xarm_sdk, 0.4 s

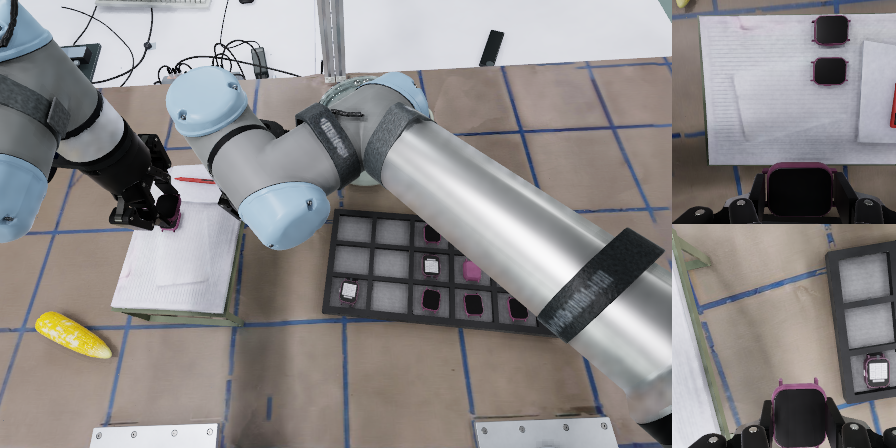R 441 109 229, 0 0 -100, -27 -96 0, 38. L 444 260 316, 0 0 -100, 100 -9 0, 51. Camera 178 -25 813, 41 4 -91, -2 -100 -5
right.set_servo_cartesian([440.7, 109.5, 229.1, 179.8, -0.1, -15.4])
right.set_gripper_position(369)
left.set_servo_cartesian([444.1, 259.6, 316.1, -179.9, 0.0, 85.1])
left.set_gripper_position(489)

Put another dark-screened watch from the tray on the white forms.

right.set_servo_cartesian([440.7, 109.5, 229.3, 179.8, -0.1, -15.4])
right.set_gripper_position(186)
left.set_servo_cartesian([487.3, 274.4, 216.9, -179.8, 0.0, 85.1])
left.set_gripper_position(188)
